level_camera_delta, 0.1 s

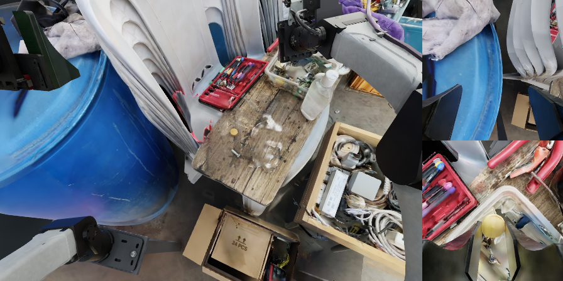R 171 479 512, -18 66 73, 98 3 22, 30. L -313 254 282, 16 57 80, 98 0 -19, 87. Camera 558, -9 89 44, 99 10 0

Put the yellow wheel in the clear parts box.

R512502509503506498470 L500500500500500500500
